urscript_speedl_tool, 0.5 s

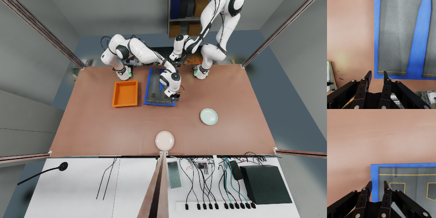R 80 887 441, 0 100 -2, -100 0 9, 35. L 130 880 854, 0 100 1, -100 0 8, 35. Camera 1051, -2 94 34, 100 2 0

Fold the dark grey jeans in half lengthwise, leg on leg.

speedl(in_tool([-0.005, 0.005, 0.076, 0.00, 0.00, 0.00]), a=5) # right
rq_move(154) # right
speedl(in_tool([-0.002, 0.003, 0.074, 0.00, 0.00, 0.00]), a=5) # left
rq_move(154) # left
